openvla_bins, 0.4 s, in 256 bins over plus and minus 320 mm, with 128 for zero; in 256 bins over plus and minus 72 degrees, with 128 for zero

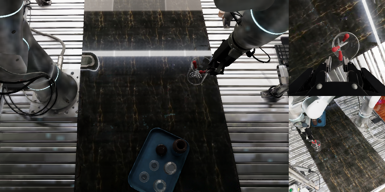R 240 -104 763, -13 24 96, 42 -86 28, 27. Camera 837, -1 -37 -93

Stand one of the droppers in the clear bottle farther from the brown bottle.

129 127 128 127 128 126 70
